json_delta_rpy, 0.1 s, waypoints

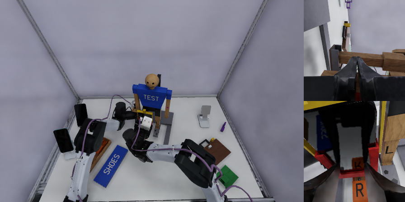R 395 16 151, 95 -28 -9, -30 -93 -21, 41. L 476 -7 110, 22 -97 -10, -1 -11 99, 0. Camera -79 -18 836, 69 -1 -72, -2 -100 0

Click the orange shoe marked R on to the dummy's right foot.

{"right": {"position": {"x": -4.9, "y": 1.2, "z": -30.1}, "rotation": {"roll": -3.0, "pitch": 3.2, "yaw": 1.5}}, "left": {"position": {"x": 4.2, "y": 5.0, "z": 1.7}, "rotation": {"roll": 0.7, "pitch": -0.5, "yaw": 1.1}}}
